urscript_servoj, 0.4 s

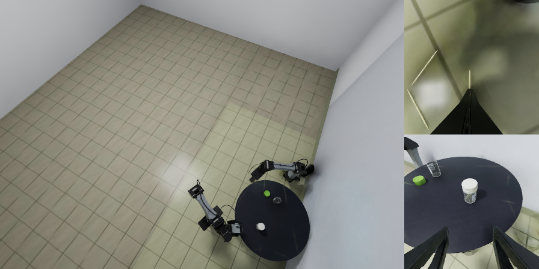R joints -4 33 19 -29 -48 -35, 195 -199 528, 54 70 -46, 79 -61 1, 60. L joints 48 187 90 30 -17 -34, 233 642 14, 4 47 -88, 100 -9 -1, 0. Camera 40 -434 2056, -36 30 -88, 65 76 0
servoj([-0.0703, 0.5739, 0.3251, -0.5059, -0.8336, -0.6127]) # right
rq_move(100) # right
servoj([0.8347, 3.2683, 1.5721, 0.5297, -0.2937, -0.5864]) # left
rq_move(255) # left

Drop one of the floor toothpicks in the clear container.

rq_move(98) # right
servoj([0.8340, 3.1434, 1.4314, 0.5392, -0.2906, -0.5865]) # left
